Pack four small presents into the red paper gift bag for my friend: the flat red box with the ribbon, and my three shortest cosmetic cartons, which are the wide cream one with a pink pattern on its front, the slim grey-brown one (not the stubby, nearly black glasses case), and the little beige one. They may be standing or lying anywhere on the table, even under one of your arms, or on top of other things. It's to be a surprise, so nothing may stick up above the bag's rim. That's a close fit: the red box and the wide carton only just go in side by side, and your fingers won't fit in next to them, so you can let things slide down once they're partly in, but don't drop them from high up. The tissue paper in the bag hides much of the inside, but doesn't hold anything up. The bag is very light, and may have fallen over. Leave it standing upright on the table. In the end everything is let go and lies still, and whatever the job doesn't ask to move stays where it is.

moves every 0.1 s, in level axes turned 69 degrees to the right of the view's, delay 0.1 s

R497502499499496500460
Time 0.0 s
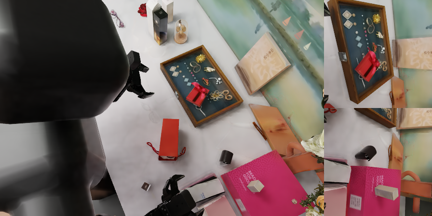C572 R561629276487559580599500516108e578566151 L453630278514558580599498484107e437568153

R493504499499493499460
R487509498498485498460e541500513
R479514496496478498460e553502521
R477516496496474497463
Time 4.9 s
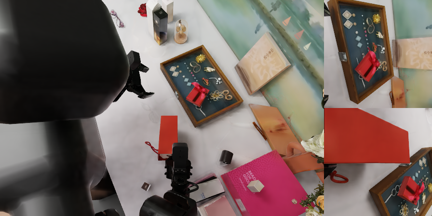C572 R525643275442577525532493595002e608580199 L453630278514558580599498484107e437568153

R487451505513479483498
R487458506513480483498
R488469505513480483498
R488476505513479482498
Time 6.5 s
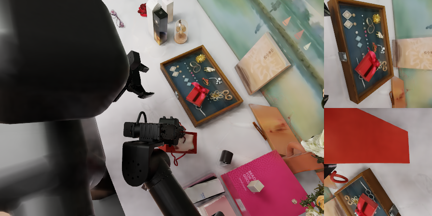C572 R511624283497583556408476531002e596570257 L453630278514558580599498484107e437568153

R492515506512481481498
R493518506513481481498
R495522503509486487498
R497523502505492492498
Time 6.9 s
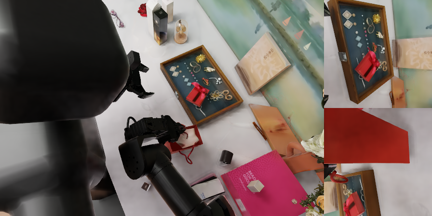C572 R508631286500572569400496504002e590569261 L453630278514558580599498484107e437568153

R499518500502496496498
R499514498
R500509498
R500506498
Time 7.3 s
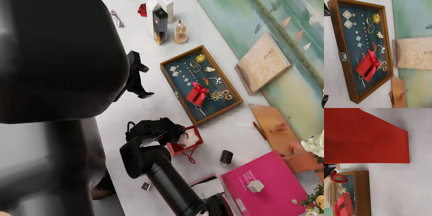C572 R508637286501571571400500501002e588571261 L453630278514558580599498484107e437568153

R499503498
R499501498
R499501498
R499501498
hold
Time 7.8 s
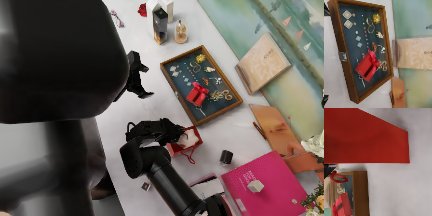C572 R508637286500571570400500501002e588571260 L453630278514558580599498484107e437568153

hold
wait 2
R500500500500500500524
R500500500500500500524
R500500500500500500518
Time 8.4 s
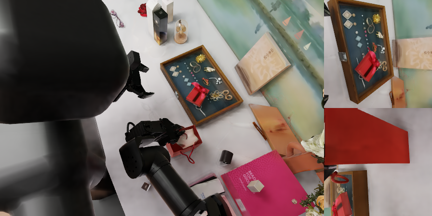C572 R508637286500571570400500501021e587571260 L453630278514558580599498484107e437568153

R500500500500500500505
hold
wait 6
R500494496 L495502497498503502494
R500488492 L490504494496505504494
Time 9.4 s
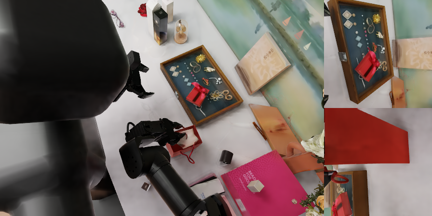C572 R508637285501571570400500501025e588571260 L453630278515559579598499482107e434568154

R502475483500502503500 L478508488492510510495e455490507
R505465477499504505500 L469512483488515513500e442485512
R511474482497510514500 L462513481486518516500
R518486492496516522500 L461513479485519517500
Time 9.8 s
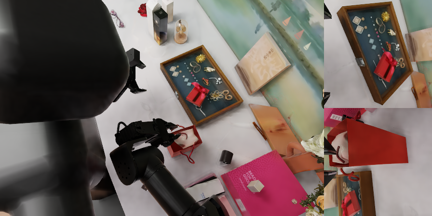C572 R510626278498572570401489508025e593572256 L442636271519574565592510462102e417563158

R525497496495519522500e535511459 L460513479486519517500
R524499497495519523500e532510457 L460513480486519516500
R524501497495520523500 L459515478485519516500
R524500498495519523500 L458515478485519517500
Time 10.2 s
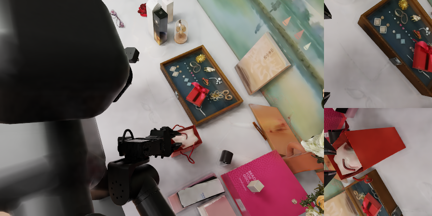C572 R519624278492574567417458536025e605574242 L426641262515589542573519435102e398553168

R523500498495518523500 L459515477485518517500
R525500498495519522500 L460515477485518517500
R524499498495519522500e518496470 L461516476484519517500
R524499498495519522500e519494469 L461516476484519516500
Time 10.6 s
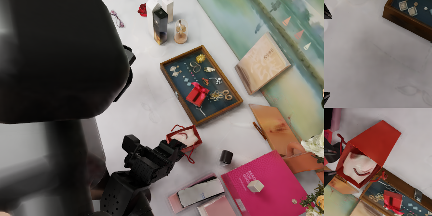C572 R528624278483574565448437558025e613573231 L409647253500598519547517414102e384542183

R524499498495519523500 L462515476484518515500
R524498498496519523500 L463515476485517515500
R524497498496519522500 L469512480488515513500
R523497499495519523500 L475510482489512510500
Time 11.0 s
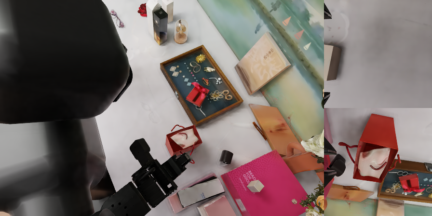C572 R538624277477571566490430571025e621567218 L395653245481598502522506403102e377535200

R524496500495519524500e523472451 L484507488492508507500
R528495502496521525500e521467451 L489504493496504505500
R531495502496522526500e520462458 L495502498499502502500
R532495502496523525500e518460468 L498501499
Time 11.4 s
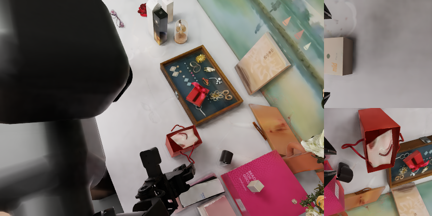C572 R545623277470566568531439573025e629557204 L390655241474597497514500401102e376533208

R533497502496523524500
R531499501496520522500
R529501500495518521500
R527502499495518521500
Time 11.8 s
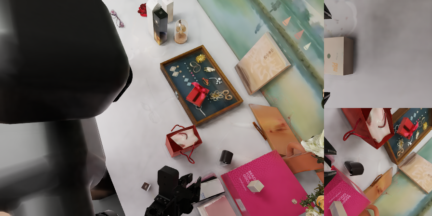C572 R556621278469559574571462560025e634544195 L390655241474597497514500401102e376533208

R526502499496518521500e498489478
R525502498496517521500e493497469
R521501498496515517500
R518500500497513514500
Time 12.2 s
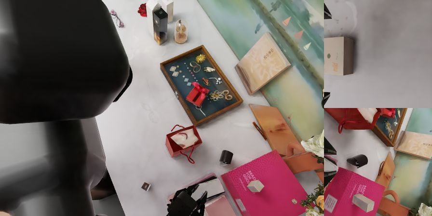C572 R565621278470555578591490541025e633540188 L390655241474597497514500401102e376533208

R511499501499508510500
R508500500499505505500
R504499501500502502500
R501499501
